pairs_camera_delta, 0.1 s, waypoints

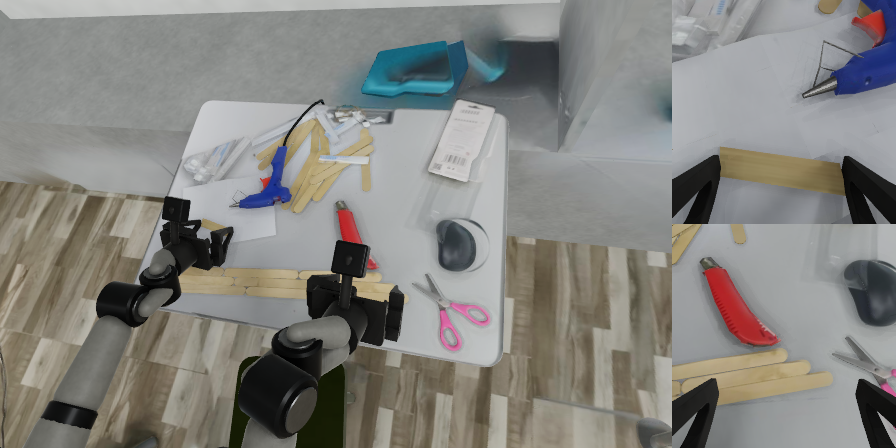R 45 95 634, 33 -33 88, 94 16 -30, 89. L -250 9 846, 35 -46 81, 94 19 -30, 75. Camera 729, -20 -39 -90

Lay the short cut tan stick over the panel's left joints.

R: position x=+0 y=-1 z=+0 rotation rx=-0.2 ry=-0.8 rz=+0.0 grip=+1 | L: position x=+2 y=-12 z=-28 rotation rx=-0.4 ry=-0.5 rz=+0.0 grip=-3
